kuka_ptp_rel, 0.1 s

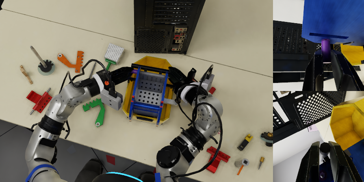R joints -70 5 -69 31 93 61 -73, 423 -27 160, 60 71 -37, -48 -5 -87, 13. L joints -35 39 -7 4 26 -25 -34, 380 84 180, 71 -69 -15, -23 -3 -97, 12. Camera 81 -28 942, 31 10 -95, 30 -96 0

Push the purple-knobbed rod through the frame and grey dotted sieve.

R: GRIP(0.0)
L: PTP_REL {A1 0.15, A2 -0.18, A3 -0.09, A4 -0.31, A5 0.20, A6 0.26, A7 0.07}
L: GRIP(0.0)
